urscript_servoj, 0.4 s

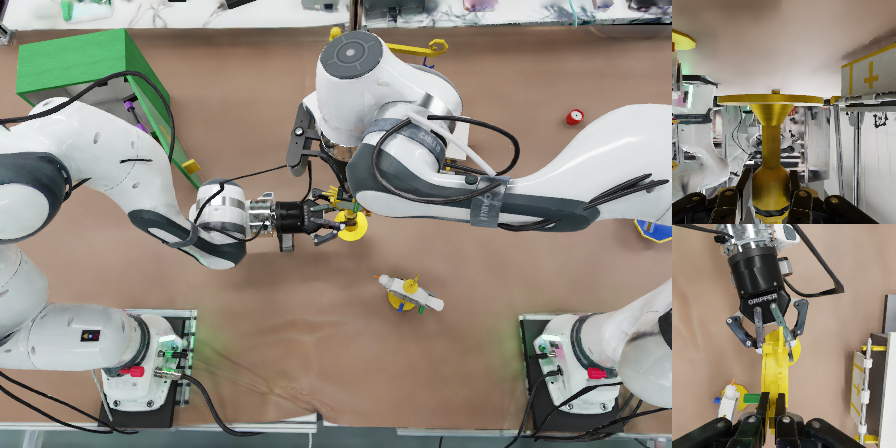R joints 48 9 16 -97 -4 105 -14, 279 13 344, 0 0 -100, 98 -18 0, 6. L joints 0 22 -42 -147 -132 116 -2, 279 14 173, 6 -99 -10, 100 6 0, 31. Camera -38 26 1051, 32 2 -95, 0 -100 -2
servoj([0.8401, 0.1485, 0.2819, -1.6920, -0.0731, 1.8409, -0.2404]) # right
rq_move(236) # right
servoj([-0.0042, 0.3827, -0.7265, -2.5667, -2.3031, 2.0187, -0.0299]) # left
rq_move(162) # left

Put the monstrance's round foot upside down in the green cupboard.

servoj([0.8395, 0.1547, 0.2867, -1.6826, -0.0810, 1.8295, -0.4974]) # right
rq_move(255) # right
rq_move(255) # left
